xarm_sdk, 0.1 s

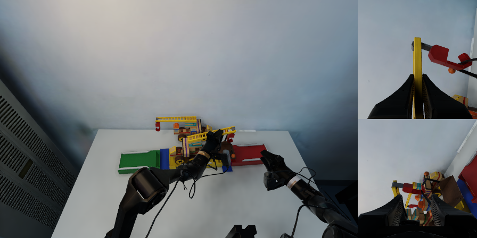R 309 -262 216, 89 43 -14, -3 -26 -97, 40. L 420 -96 232, 81 -58 9, -9 -27 -96, 10. Camera -112 80 872, 70 2 -72, 1 -100 -1
right.set_servo_cartesian([309.3, -262.5, 215.7, -98.4, -12.5, -62.1])
right.set_gripper_position(340)
left.set_servo_cartesian([419.6, -95.7, 231.8, -84.4, -15.6, -127.4])
left.set_gripper_position(89)

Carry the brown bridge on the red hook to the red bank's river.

right.set_servo_cartesian([309.2, -262.2, 215.9, -98.4, -12.5, -62.2])
right.set_gripper_position(343)
left.set_servo_cartesian([423.5, -89.9, 228.0, -85.6, -15.5, -126.8])
left.set_gripper_position(80)
